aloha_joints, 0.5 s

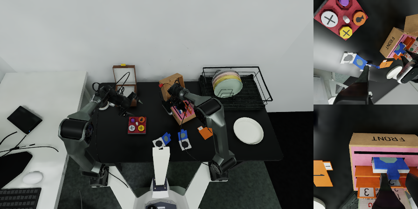R joints 30 123 -84 -17 56 -79, 383 -145 118, 12 -21 -97, 89 46 0, 29. L joints -11 99 -63 -42 55 -35, 319 111 228, 6 -58 -82, 68 -57 45, 77. Camera -167 10 1078, 51 -2 -86, -5 -100 -1
[-0.193, 1.722, -1.105, -0.728, 0.964, -0.611, 0.77, 0.527, 2.140, -1.473, -0.298, 0.974, -1.380, 0.29]

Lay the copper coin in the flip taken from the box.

[-0.258, 1.843, -1.193, -0.585, 0.964, -0.425, 0.55, 0.398, 1.942, -1.333, -0.228, 0.997, -1.316, 0.30]
